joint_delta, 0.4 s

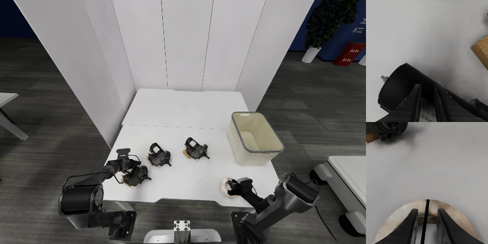R joints -41 105 -3 -67 -59 8, 238 -287 57, 73 40 -55, 34 -91 -22, 19. L joints 7 83 -31 -4 14 2, 299 351 95, 48 8 -87, 15 -99 0, 14. Camera -99 9 913, 69 3 -72, 5 -100 2

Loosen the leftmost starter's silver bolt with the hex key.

R506553503529476441499 L503507507480511526499
